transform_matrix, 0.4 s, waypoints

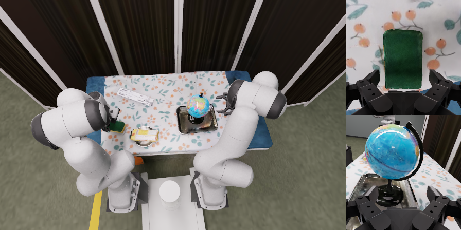R 448 -327 126, 10 97 -23, 99 -7 14, 84. L 365 353 61, 0 0 -100, -98 22 0, 85. Camera -188 -35 1235, 46 -1 -89, -3 -100 -1
right matrix: -0.121 0.987 0.103 0.448 0.246 -0.071 0.967 -0.327 0.962 0.142 -0.234 0.126; gripper: 0.084
left matrix: -0.222 -0.975 0.001 0.365 -0.975 0.222 0.004 0.353 -0.004 0.000 -1.000 0.061; gripper: 0.085

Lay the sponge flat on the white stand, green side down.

right matrix: -0.627 0.777 0.053 0.539 0.169 0.069 0.983 -0.292 0.761 0.625 -0.175 0.226; gripper: 0.085
left matrix: -0.214 -0.977 0.004 0.369 -0.977 0.214 0.000 0.353 -0.001 -0.004 -1.000 0.021
